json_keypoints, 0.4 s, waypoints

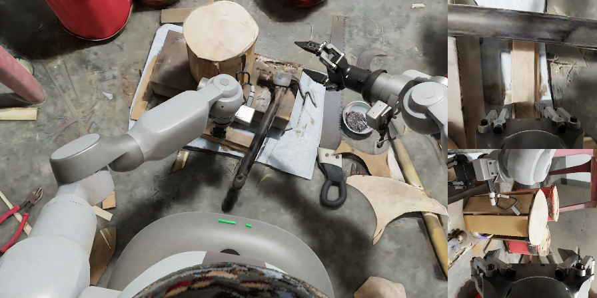R 575 -54 378, 38 82 -42, 18 38 91, 95. L 458 99 44, 0 0 -100, -99 11 0, 36. Camera 118 19 1265, 23 5 -97, 22 -98 0
{"right": {"points": [529.8, -153.4, 428.2, 565.1, -76.3, 325.6, 585.6, -32.5, 430.2]}, "left": {"points": [457.5, 99.5, 164.2, 429.8, 102.0, 44.2, 485.2, 95.8, 44.2]}}

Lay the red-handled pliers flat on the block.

{"right": {"points": [529.9, -153.5, 428.1, 565.1, -76.6, 325.0, 585.7, -32.4, 430.6]}, "left": {"points": [455.9, 97.5, 162.0, 420.6, 100.9, 42.1, 491.0, 93.0, 42.0]}}
